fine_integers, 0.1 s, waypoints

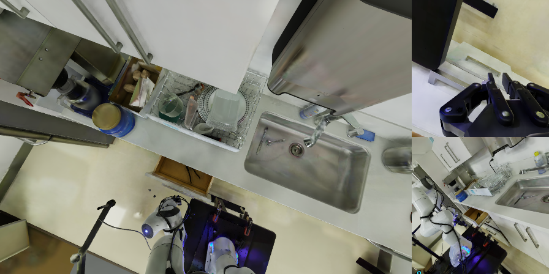R 387 -159 -121, -10 -24 -96, 89 40 -19, 22. Camera 290 -458 929, 6 -15 -99, -93 -36 0
38673,-15928,-12146,16423,25938,-4041,2184

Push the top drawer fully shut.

38539,-17762,-12032,16436,25974,-4024,2183
